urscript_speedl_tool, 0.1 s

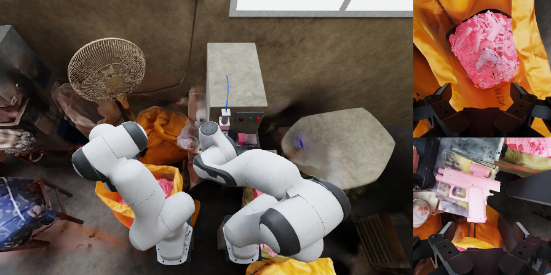R 48 1020 428, 8 100 2, 28 -1 -96, 84. L -411 1227 425, 0 100 -1, -51 0 -86, 85. Camera 1146, 2 88 48, 100 -2 0

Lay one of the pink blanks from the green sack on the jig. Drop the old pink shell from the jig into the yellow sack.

speedl(in_tool([0.000, 0.000, 0.000, 0.00, 0.00, 0.00]), a=5) # right
rq_move(0) # right
speedl(in_tool([0.000, 0.000, 0.000, 0.00, 0.00, 0.00]), a=5) # left
rq_move(0) # left
